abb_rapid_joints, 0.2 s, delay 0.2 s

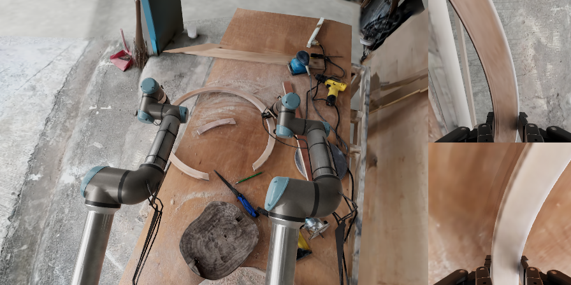R joints 84 -24 40 -131 -79 -23, 977 -223 35, 41 15 -90, -33 94 0, 37. L joints 85 -20 30 -119 -94 13, 972 324 43, 32 -10 -94, 32 95 0, 33. Camera 82 14 1151, 53 4 -84, 7 -100 0
T_ROB_R: MoveAbsJ [84.1,-23.6,40.0,-130.5,-79.0,-23.0], vmax, fine, tool0;
T_ROB_R: g_MoveTo 37.0;
T_ROB_L: MoveAbsJ [84.6,-20.2,29.9,-118.5,-94.2,12.6], vmax, fine, tool0;
T_ROB_L: g_MoveTo 33.4;

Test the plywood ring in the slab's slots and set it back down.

T_ROB_R: MoveAbsJ [83.0,-36.4,52.2,-140.1,-74.6,-22.9], vmax, fine, tool0;
T_ROB_R: g_MoveTo 0.0;
T_ROB_L: MoveAbsJ [82.6,-36.4,40.7,-118.0,-87.4,10.9], vmax, fine, tool0;
T_ROB_L: g_MoveTo 0.0;
